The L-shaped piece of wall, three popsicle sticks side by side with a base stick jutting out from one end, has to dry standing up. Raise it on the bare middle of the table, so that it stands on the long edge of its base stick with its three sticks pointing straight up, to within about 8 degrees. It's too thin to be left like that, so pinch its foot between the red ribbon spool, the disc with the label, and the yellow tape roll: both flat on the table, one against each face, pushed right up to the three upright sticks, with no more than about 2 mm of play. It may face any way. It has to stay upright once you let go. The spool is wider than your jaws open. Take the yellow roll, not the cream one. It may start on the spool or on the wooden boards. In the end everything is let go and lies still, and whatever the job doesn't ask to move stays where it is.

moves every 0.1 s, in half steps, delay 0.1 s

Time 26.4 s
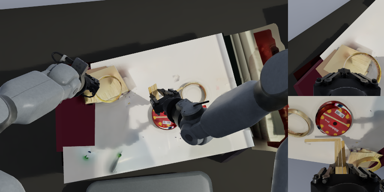C574 R502813344461575554419501441029e574675309 L460829361524591535583500444002e411691290

R500514496513476511490 L561518492
R511522495511478511490 L559518492
R519524492504488504490e547536492 L537512495
R518520498504490502490e555538489 L526510498
R510514499505490507490 L526510500
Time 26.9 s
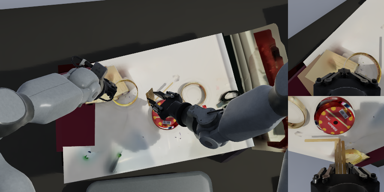C574 R501816343445566551432500426029e584683308 L471833359524591535583500444002e417695293

R514518499505490507490 L533510495
R513516495504490504490e548536484 L524508496
R512512499e554532481 L512504499
R512506503502500504490 L512504501
R506506501504496504490 L512504501
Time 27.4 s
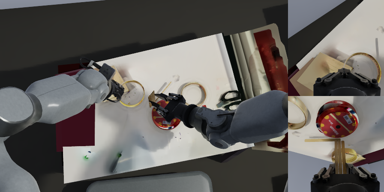C574 R503819342438561549438500422029e594691305 L476834359524591535582500443002e419697294

R508510499502494502490e536528483 L514504497
R508512499502494502490e542530480 L512504499
R512508505504498504490 L512506499
R508508501504496504490 L514504499
R504506498e530522483 L508504499
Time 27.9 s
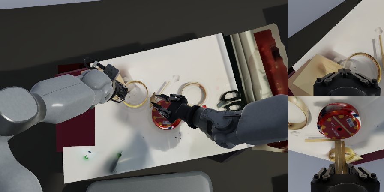C574 R503820341433557547443500418029e599696302 L480835358524591535582500443002e421698295

R508506501e528516485 L504502498
R506500505
R502500504
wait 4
R502504498
R504506498
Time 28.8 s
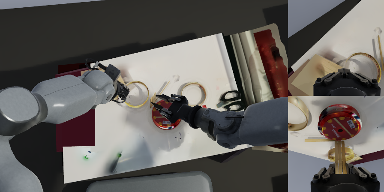C574 R504821341433558547443500418029e603699300 L480835358524591535582500443002e421698295

R506508497
R506508497e526518484
R504508496e528522481
R506506503
R502506502
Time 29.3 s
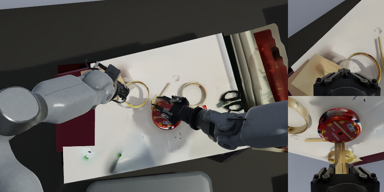C574 R505823341433558547443500418029e606702298 L480835358524591535582500443002e421698295

R500506500
R498506500e511514491
R496506498e513516489
R500500500
R500500500
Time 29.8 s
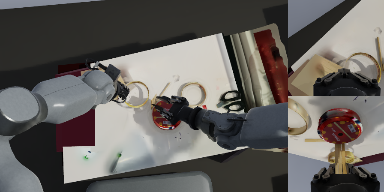C574 R505824341433557547443501418029e607704297 L480835358524591535582500443002e422698295

hold
hold
R502500498 L519504494
R504500496 L533508489
R504500496 L531508487
R504500496 L515514491
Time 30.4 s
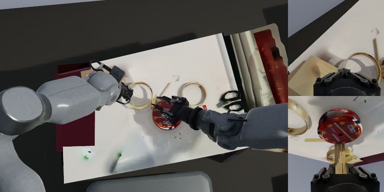C574 R505824341433558547443500418029e608704296 L485836357524591535582500443002e424700296

R504500498e513508489 L506520499
R504500498e515510487 L506520499
L504516500
L502512500
L502512500
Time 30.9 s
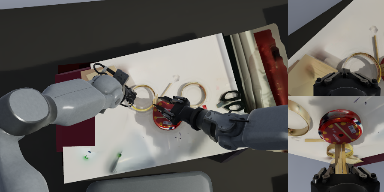C574 R506824341433558547443501418029e610705295 L486841356524591535583500444002e426703296

L502512500
L502510500
L502506498
Re509508491 L504504498
Re509508491 L504502498
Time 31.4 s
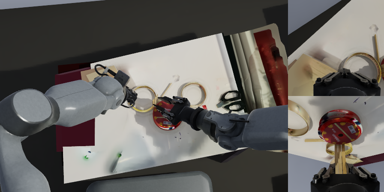C574 R506824340433558547443501418029e610705295 L487843356524591535583500443002e427705296

hold
hold
hold
R500500500500500500530 L502500498500500500515
R500500500500500500530 L502500498500500500515
R500500500500500500525 L504500496500500500511
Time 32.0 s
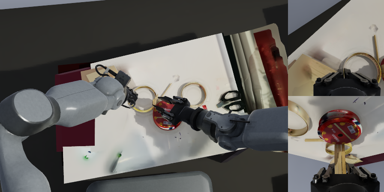C574 R506824340433558547443500418051e611705294 L487843356524591535582500443013e427705296

R500500500500500500507 L505500494
R522488484 L507500495
R545474470 L509500495
R540482482 L506500499
R531468489 L504500498
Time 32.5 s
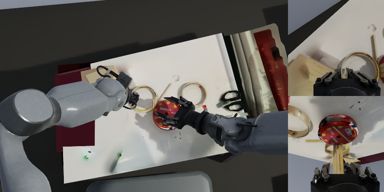C574 R512820336433558547443500418057e618701289 L488843355524591535582500443016e427705296

R528446483 L502500498
R530444485 L502498498
R529442489
R529436487 L500498502
R521452494
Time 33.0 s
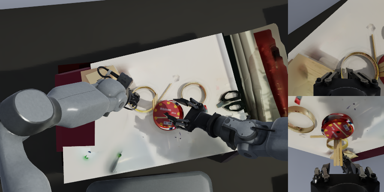C574 R517808331433558546443500418057e625695283 L489843355524591535582500443016e427704296

R510478503 L497494506
R504496502 L493492505
L493468505
L496448502
L502458504
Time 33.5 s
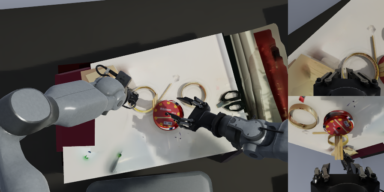C574 R518805331433557547443500418057e628692279 L488837355524591535583500444016e425701296

L498468504
L492470499
L491466507
L493472505
L496478502e482492494
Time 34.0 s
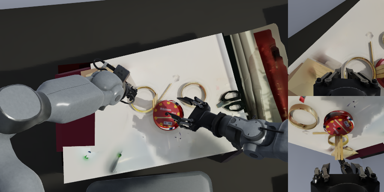C574 R519805331433558547443500418057e628692279 L487830356524591535583500444016e422695295

L496482502e484496494
L498486502
L498488502
L496486504
L496486502
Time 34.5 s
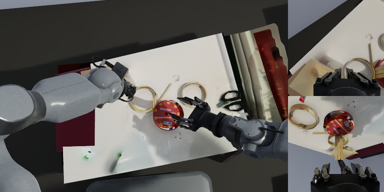C574 R519805331433558547443500418057e628692279 L486826357524591535583500444016e420693295

L498488502
L500494500
hold
hold
hold
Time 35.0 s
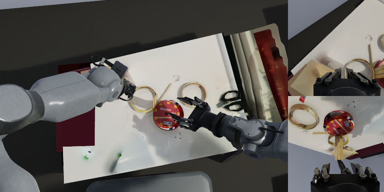C574 R519805331433558547443500418057e628692279 L486825357524591535583500443016e420692294

hold
hold
hold
hold
hold
